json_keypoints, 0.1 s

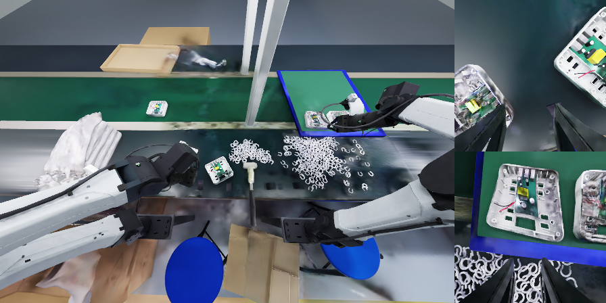R 411 -465 93, 48 12 -87, 14 -99 -6, 27. L 199 150 72, 37 -9 -92, -32 -95 -3, 48. Camera 57 -5 562, 42 2 -91, 2 -100 -1
{"right": {"points": [353.9, -479.4, 197.2, 407.7, -441.9, 94.0, 414.2, -488.8, 91.2]}, "left": {"points": [154.8, 160.5, 183.4, 188.4, 117.4, 71.2, 210.0, 182.3, 73.6]}}

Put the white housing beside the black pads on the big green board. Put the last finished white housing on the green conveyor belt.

{"right": {"points": [325.6, -414.7, 210.6, 386.1, -378.1, 110.6, 394.5, -425.5, 110.0]}, "left": {"points": [157.2, 208.4, 190.7, 172.8, 145.6, 82.9, 221.8, 202.6, 83.0]}}
